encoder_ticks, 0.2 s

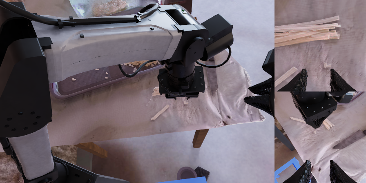R joints 19 85 57 -30 -43 -47, 291 -90 145, 16 76 -63, 98 -21 -1, 25. L joints -40 119 90 -60 0 -59, 303 56 38, 2 -1 -100, 31 -95 2, 30. Camera 75 2 536, 36 31 -88, 35 -92 -18
2261,3010,2694,1705,1561,1517,25,1593,3398,3074,1362,2048,1382,30

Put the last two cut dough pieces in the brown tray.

2261,3010,2694,1705,1561,1517,26,1583,3411,3077,1377,2050,1374,31
